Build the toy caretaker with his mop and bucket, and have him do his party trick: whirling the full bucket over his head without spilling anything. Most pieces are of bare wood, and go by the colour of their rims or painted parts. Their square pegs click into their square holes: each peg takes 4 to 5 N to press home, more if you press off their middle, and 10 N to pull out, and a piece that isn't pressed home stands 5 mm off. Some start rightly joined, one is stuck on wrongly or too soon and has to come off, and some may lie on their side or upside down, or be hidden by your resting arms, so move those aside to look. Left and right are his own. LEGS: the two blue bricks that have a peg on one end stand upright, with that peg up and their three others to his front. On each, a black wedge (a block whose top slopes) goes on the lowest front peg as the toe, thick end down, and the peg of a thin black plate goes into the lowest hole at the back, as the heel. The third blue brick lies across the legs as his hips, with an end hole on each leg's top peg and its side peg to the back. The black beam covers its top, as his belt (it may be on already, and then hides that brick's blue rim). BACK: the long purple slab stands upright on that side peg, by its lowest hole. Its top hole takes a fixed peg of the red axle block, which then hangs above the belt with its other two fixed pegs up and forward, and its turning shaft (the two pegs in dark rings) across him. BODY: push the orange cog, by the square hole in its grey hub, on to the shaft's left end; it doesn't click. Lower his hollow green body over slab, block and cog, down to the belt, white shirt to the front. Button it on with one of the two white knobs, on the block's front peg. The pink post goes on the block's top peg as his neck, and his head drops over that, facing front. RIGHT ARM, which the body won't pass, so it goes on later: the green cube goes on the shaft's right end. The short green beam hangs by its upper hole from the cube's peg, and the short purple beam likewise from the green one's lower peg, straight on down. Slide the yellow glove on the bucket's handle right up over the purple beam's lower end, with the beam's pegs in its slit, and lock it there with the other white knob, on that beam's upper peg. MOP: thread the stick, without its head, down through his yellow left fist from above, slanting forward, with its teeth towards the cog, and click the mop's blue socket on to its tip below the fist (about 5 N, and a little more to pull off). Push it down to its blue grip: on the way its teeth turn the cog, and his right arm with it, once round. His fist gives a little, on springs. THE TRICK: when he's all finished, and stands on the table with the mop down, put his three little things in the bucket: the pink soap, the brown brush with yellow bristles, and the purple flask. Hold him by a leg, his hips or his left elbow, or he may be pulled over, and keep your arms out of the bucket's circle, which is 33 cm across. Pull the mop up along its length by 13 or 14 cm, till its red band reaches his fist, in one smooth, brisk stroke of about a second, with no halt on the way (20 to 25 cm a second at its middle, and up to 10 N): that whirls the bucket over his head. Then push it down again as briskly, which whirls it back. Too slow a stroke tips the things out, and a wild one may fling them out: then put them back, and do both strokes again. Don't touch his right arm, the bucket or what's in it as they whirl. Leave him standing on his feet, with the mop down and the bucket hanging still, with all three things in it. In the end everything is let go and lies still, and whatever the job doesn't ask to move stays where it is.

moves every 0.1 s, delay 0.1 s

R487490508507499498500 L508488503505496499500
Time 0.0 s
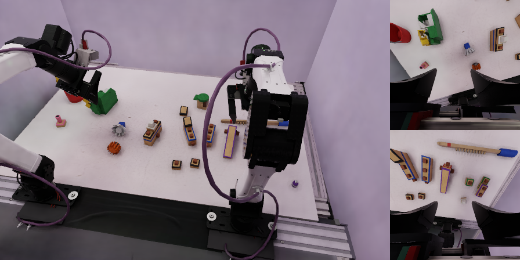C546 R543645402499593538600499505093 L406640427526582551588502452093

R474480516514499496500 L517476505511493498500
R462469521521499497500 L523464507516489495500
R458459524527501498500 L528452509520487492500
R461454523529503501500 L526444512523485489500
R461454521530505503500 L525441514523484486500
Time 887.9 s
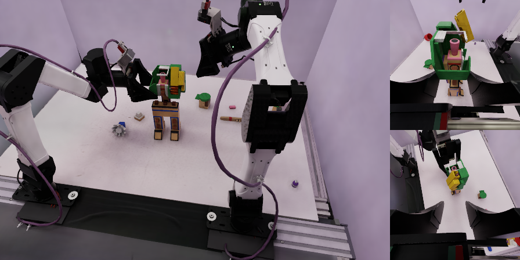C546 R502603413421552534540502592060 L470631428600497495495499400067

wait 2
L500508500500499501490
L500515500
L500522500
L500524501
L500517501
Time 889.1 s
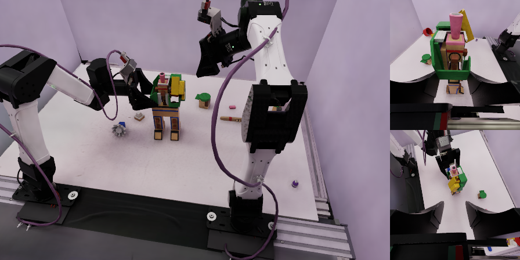C546 R502603413421552534540502592060 L470640428600498497497497400067

L501509500
L501509500
L501509500501500500490
L501510500
L501509499500500501490
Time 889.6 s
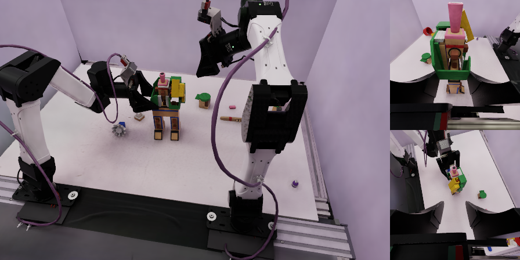C546 R502603413421552534540502592060 L470643428600498497497498400067

L501506499
L500505499
L500505499
L500505499
L500505499
L500505499
L500505499
L500505499
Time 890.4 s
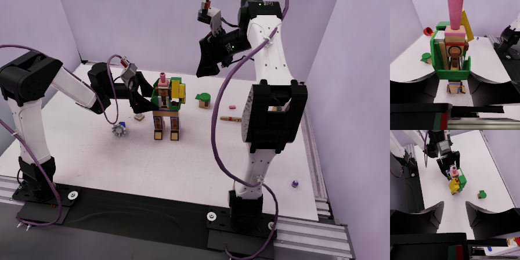C546 R502603413421552534540502592060 L470643428600497497497499400067

L500505498
L500504498
L500504498
L500504498497500501490
L500504498497500501490
L500504498497500501490
L500504498
L500504498
L500504498
L500504498
L500504498
R488504505500499499500 L500502499499500501490
R477509511 L500500499500500500490
R467514516499499498500
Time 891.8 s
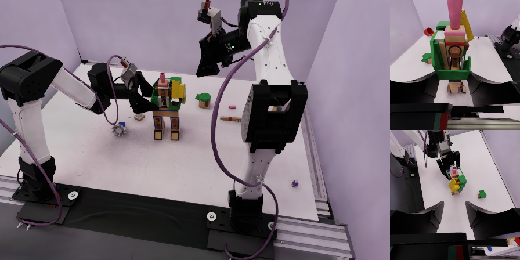C546 R501602413421551533540501592060 L470644428600497498498500400067

R462519520
R466520523498501498500
R471519525499502498500
R476517523499503498500
R484513518500503498500
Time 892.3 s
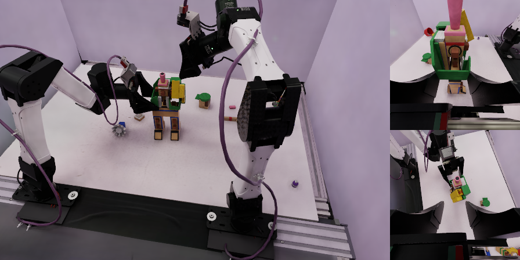C546 R488608418421553529536502593060 L470644428600497498498500400067

R487511514499503499500
R488510513
R487511512
R487512511
R488511510499501498500
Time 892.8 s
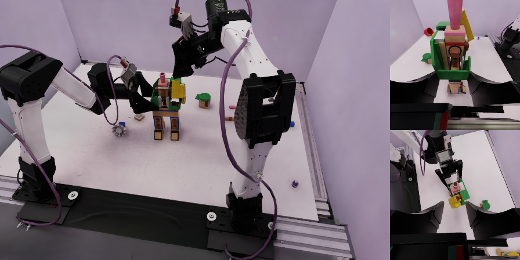C546 R483609420421554530537502593060 L470644428600497498498500400067

R489511510
R489511510
R489508510
R492505509
R494504507
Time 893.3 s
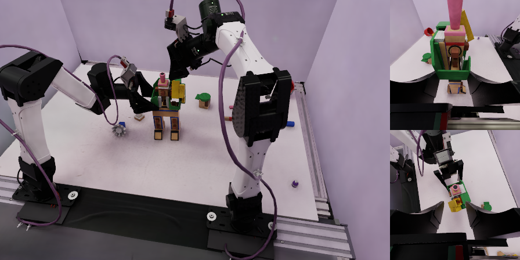C546 R481612422422555529536502593060 L470644428600497498498500400067

R496503507
R496503506
R496503506
R496503506
R496503506
R496503506
R496503506
R496503506
R496503505
R498501503
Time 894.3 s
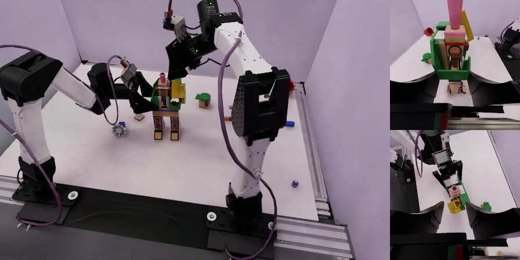C546 R480613423422555530537502593060 L470644428600497498498500400067

hold
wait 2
R500500500
R499500501
R499501501
hold
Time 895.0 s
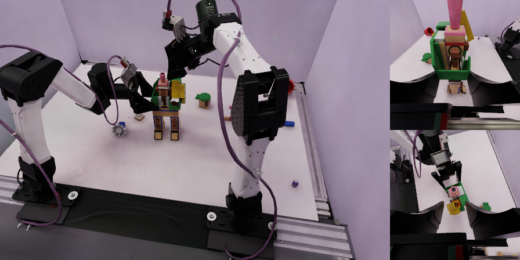C546 R480612424422555531538501593060 L470644428600497498498500400067

hold
hold
hold
R500502499
hold
hold
R500502499
R500502499
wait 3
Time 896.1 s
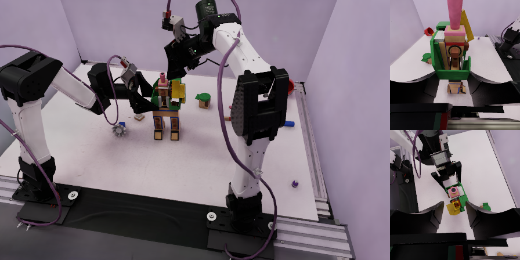C546 R479613424422555531538501593060 L470644428600497498498500400067

hold
hold
hold
R492504502500498501490 L500497501502500499490
R486508504500497501490 L501494502503499498490
R483511506500496500492 L501491503504499498490
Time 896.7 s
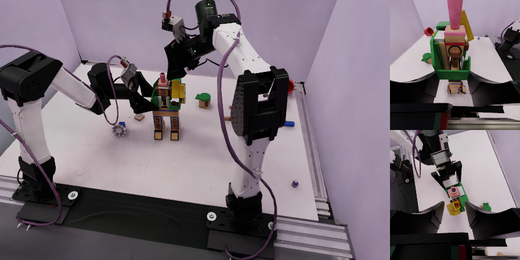C546 R479613424422555530537501593054 L470644428600497498498500400067

R486510506499497500500 L501491503504499498490
R489509507 L501488504505499497490
R491505507 L501485505506499496490
R491502506 L501483506507498496490
R491503506 L501481507508498495490
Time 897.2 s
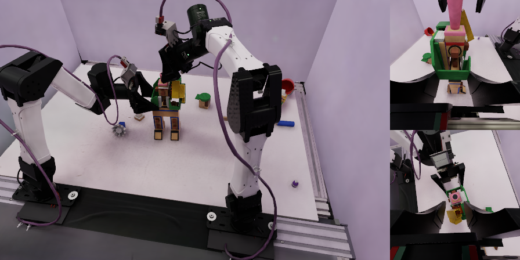C546 R473617425421556527534502594050 L470644428600497498498500400067

R494504505 L501481507508498495490
R495505506 L501481506508498495490
R495506505 L501481506508498495490
R494506505 L501481506508498495490
R495505504 L501481506508499495490
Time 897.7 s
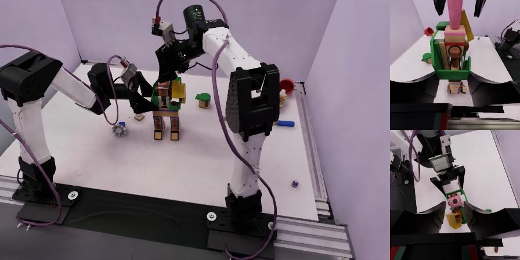C546 R471618426421555527534502594050 L470644428600497498498500400067

R497504504 L501481506508499495490
R499503503 L501481506508499496490
R500502503 L501482506508499496490
R500502502 L501481506508499495490
R500502502 L501481506508498495490
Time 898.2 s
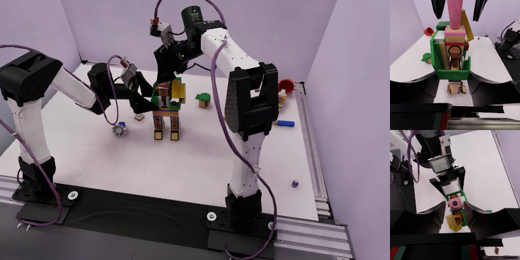C546 R470619426421555527534502594050 L470644428600497498498500400067

R500502502 L501482506508498496490
R500502502 L501482506508499496490
R500502502 L501481506508499495490
R500502502 L501482506508499495490
R500502502 L501481506508499495490
L501481506508499495490
L501482506508498496490
L501481506508498495490
L501481506508499495490
L501482506508499496490
L501481506508499496490
L501482506508499496490
L501482506508499495490
L501482506508498495490
L501482506508498495490
L501481506508499495490
L501481506508499495490
L501482506508499496490
L501481506508499495490
R500499500501500500460 L501481506508499495490
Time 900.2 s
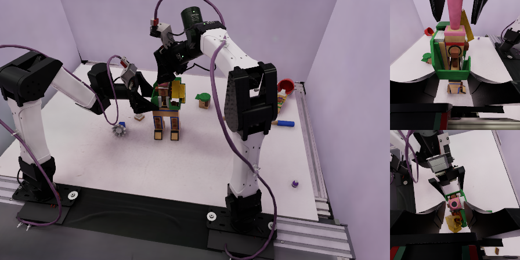C546 R470619427421555527534502594050 L470644428600497498498500400067

R500499500501500500460 L501481506508499495490
R501499500501500500468 L501481506508498495490
R500499500500500500490 L501482506508498495490
R501499500500500500491 L501482506508499496490
R500499500500500500491 L501482506508499496490
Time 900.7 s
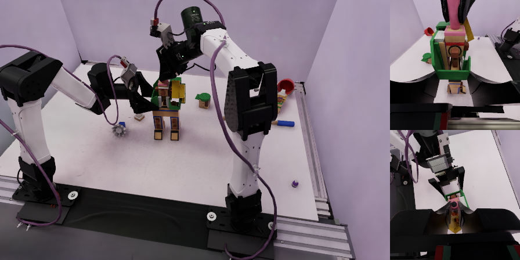C546 R470619427421555527534502594018 L470644428600497498498500400067

R500499500 L501482506508499496490
L501482506508499496490
L501482506508499496490
L501482505508499496490
L501482506508499496490
L502483505508499496490
L502485505507499496490
L502486505507499496490
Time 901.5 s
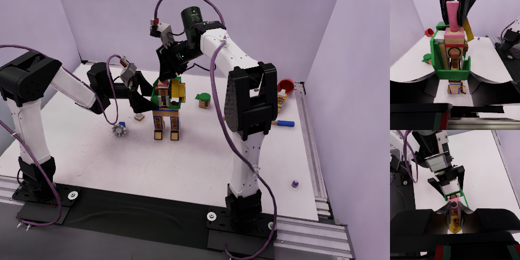C546 R470619427421555527534502594018 L470643428600497498498501400067

L501486506506499496490
L501486506506499496490
L501486505506499496490
L502486505506499496490
L502486505506499497490
L502486505506499497490
L501486505506499496490
L501486505506499496490
L501487506506499497490
L502486505506499496490
L502486505506499496490
L502486505506499497490
L501486506506499496490
L501496502503499498490
L500505499500500500490
L501505499500500500527
L500505499500500500527
L500505499500500500523
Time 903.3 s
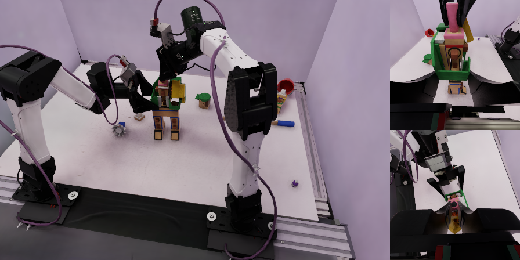C546 R470619427421555527534502594018 L470642428600496498498502400091

L500505499
L500506499
L500506499
L500506499
L495506499
L490506500
L480507500
L472508499
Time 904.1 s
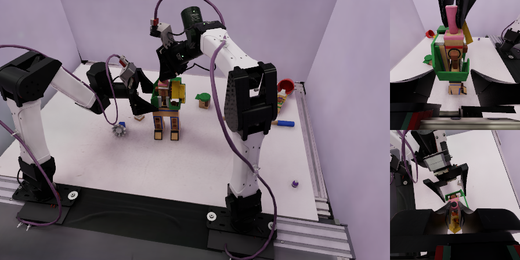C546 R470619427421555527534502594018 L469642428600496498498503400093

L464508500
L462505499
L462502498498501500500
L461503497497501500500
R498484501504499503490 L466501503495499501500
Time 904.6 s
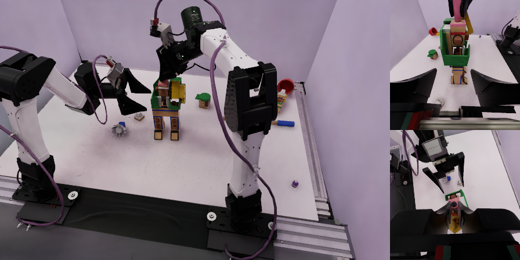C546 R470619427421555527534502594018 L456643431600496501501503400093

R496469502508498505490 L472500509492498502500
R494460503510497506490 L479499511491497502500
R495457505511504507490 L478497518487494502468
R496459507511512507490 L474494528484491502468
R497467505509513506490 L477494526485491502477
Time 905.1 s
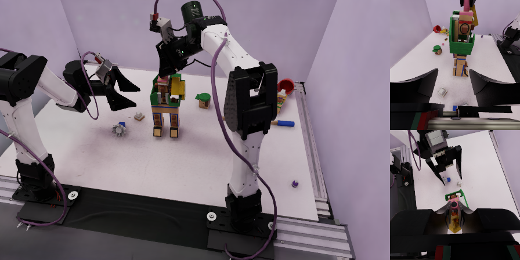C546 R470615428422555530537502593018 L447642436600497508507498400063

R498468503510517506490 L475493529484489502500
R499466503511519507490 L475495529481488502500
R500467504512517507490 L478497526482489502500
R501465507512521508490 L478498531480486502500
R502465510513524508490 L479501533478484502500
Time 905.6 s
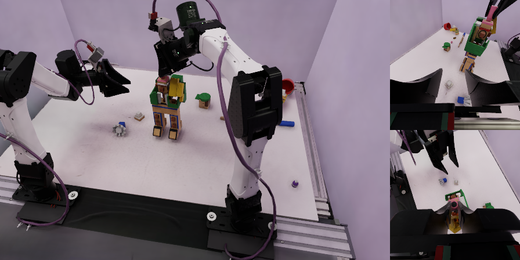C546 R471615427429557543553502585018 L439638446598500519519487403061

R502465510512527508490 L482504536476482503500
R503464509512529509490 L483507538475480504500
R504463511512530510490 L488515535474479506500
R506464512513532510490 L492522533473479507500
R508465512513533510490 L495529529473479509500
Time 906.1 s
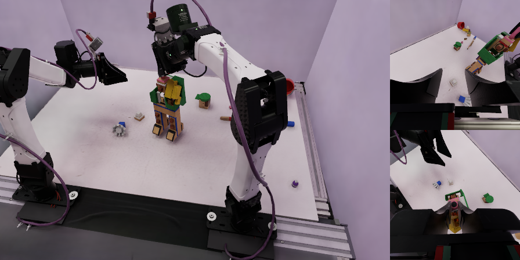C546 R471615427447558562577501564018 L434637460591511540541468415061

R509465512513533510490 L498534527473480511500
R510466511512534510490 L500541522473481513500
R512465511512534510490 L502546517473482515500
R513467510512535509490 L499548511474483517500
R514468509511535508490 L497547508476483519500
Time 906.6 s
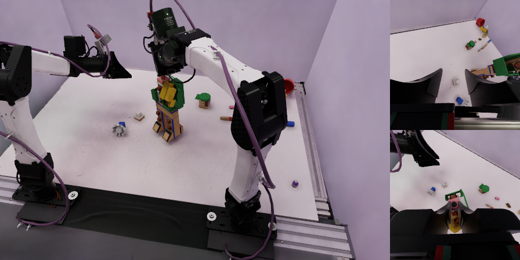C546 R472615427467557576592500539018 L434643468580530552560457433061

R515470509510535508490 L494545504477484520500
R515472511510536507490 L492544501479486522500
R515475511510536506490 L489542496479487523500
R516479509509536505490 L487541493480488524500
R517481506509536504490 L485538488481489525500
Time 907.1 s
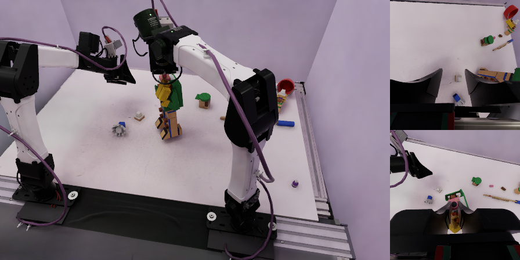C546 R474613428497556583600501504018 L433654470558560555581461456061

R520481504508536503490 L483536484482491526500
R522482502509536502490 L482533481482493527500
R523483501509536500490 L482531478483494528500
R522488500509528499490 L483528475483497529500
R520492500509520498490 L485526471483499529500
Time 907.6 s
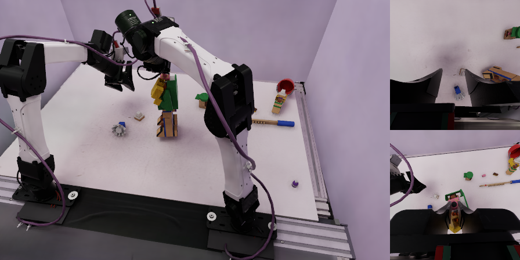C546 R476613429523557579596502471018 L429661466534581548593480468061

R519494499509513498490 L492524467483503529500
R517493500509510497490 L497523464484507528500
R515497500507508496490 L506523464485510522500
R513496500507506496490 L510522467487512516500
R512495500506505496490 L510519473488511511500
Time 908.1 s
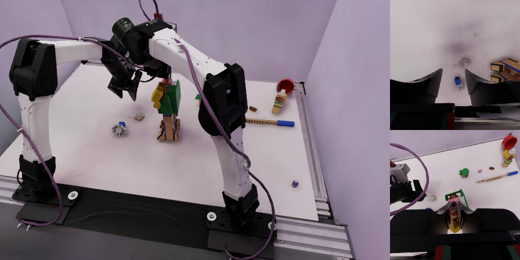C546 R477618428528558576593501464018 L433665455516592535592499461061

R512494500506505496490 L506516482491508508500
R510492501507504497490 L506513486493507506500
R510493500506504497490 L506513487494506505500
R510495500505504496490 L506513487494506505500
R510496500504503496490 L507513488494506504500
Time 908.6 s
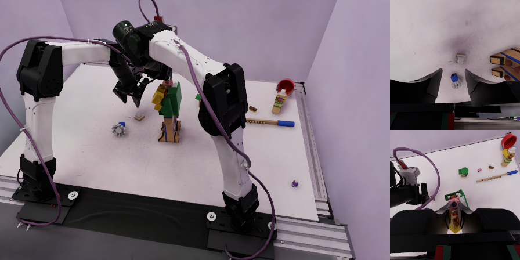C546 R478619428529558576593500464018 L437667451515595529589501454061

R510497499504503496490 L506513489494505504500
R509498499504503496490 L505512490494505504500
R509500499503503495490 L506511490494505504500
R509500499503503495490 L505511491494504504500
R509500499503503495490 L503511492494503503500
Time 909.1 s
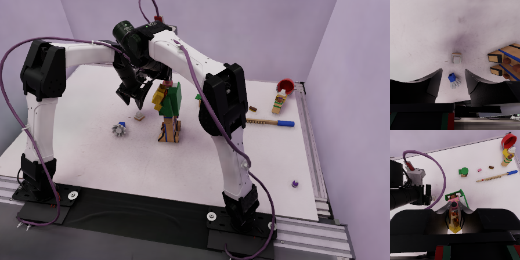C546 R478619428529558576593500464018 L440668449514595527586501449061

R509500499503503495490 L500511493495502503500
R509500499503503495490 L498510494495502503500
R509500499503503495490 L498510494495502503500
R509500499503503496490 L498510494495502503500
R509500500502503496490 L498510494495501503500
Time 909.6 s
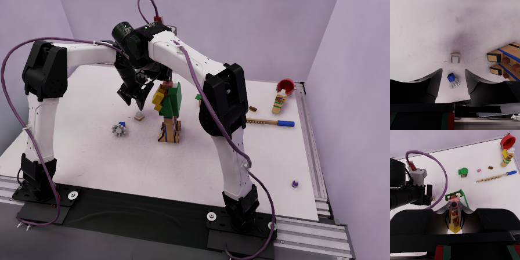C546 R478619427530557577593500464018 L440668449514596526586501448061

R508499501501502497490 L498510495496501503500
R507499501501502497490 L499510495496501502500
R507499501501502497490 L499510495496501502500
R507499501501502497490 L499510495496501503500
R507499502501502497490 L498510495496501503500
R507499501501502497490 L499510495496501502500
R507499501501502497490 L499510495495501502500
R507499501501502497490 L499510495496501502500
R507500501501501497490 L499510495496501502500
R507499501501501497490 L499510495496501502500
R506500501500501497490 L499510495496501502500
R506500501500501497490 L499510495496501503500
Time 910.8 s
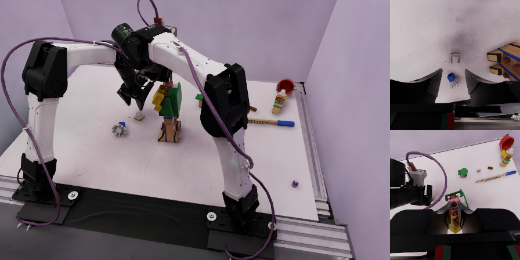C546 R478619427530556577593500463018 L440668449514596526586501448061

R506499501500501497490 L499509495496501502500
R506500501500501497490 L499508495496501502500
R506500501500501497490 L499503496497501501500
R506500501500501497490 L499502497
R506500501500501497490 L500502497
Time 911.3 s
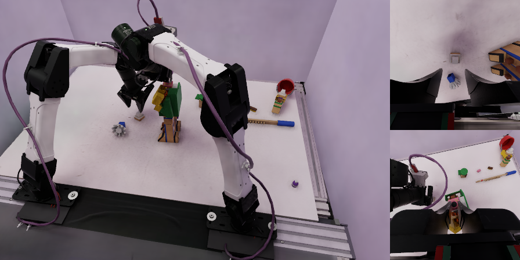C546 R478619427530556577593500463018 L440670448513596524586501448061

R506500501500501497490 L500502498
R506500501500501497490 L500502498
R503500501500501499490 L503513499498501501500
R500500500500500500490 L506525500498502502500
R500500500500500500540 L507531502498502502500
R500500500500500500540 L507534504
R498498497500500500537 L505528504
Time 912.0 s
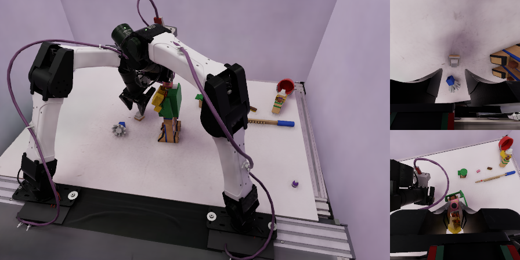C546 R479619427532555578593500462054 L441676448512597521585502447061

R495497493499499501506 L503522504
R493494488 L500516501
R491491485 L499513499
R485482475499499503500 L498512497
R481475467500499504500 L497512496
